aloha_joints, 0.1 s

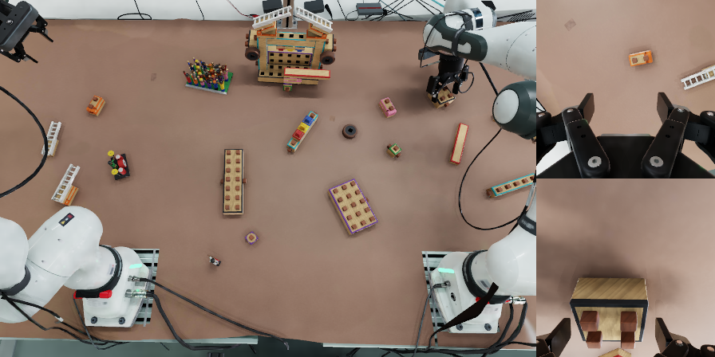R joints -1 57 2 -67 -13 96 -19, 618 -572 25, -46 -20 -86, 41 -91 0, 88. L joints 57 7 -37 -110 -3 122 142, 582 708 308, 14 -8 -99, -85 50 -16, 70. Camera -49 58 1044, 33 1 -95, 1 -100 -1
[0.994, 0.122, -0.654, -1.922, -0.060, 2.123, 2.471, 0.79, -0.013, 0.994, 0.035, -1.169, -0.227, 1.669, -0.325, 0.99]

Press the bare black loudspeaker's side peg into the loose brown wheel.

[0.994, 0.122, -0.654, -1.922, -0.060, 2.123, 2.471, 0.79, -0.017, 0.970, 0.035, -1.213, -0.228, 1.691, -0.325, 0.99]
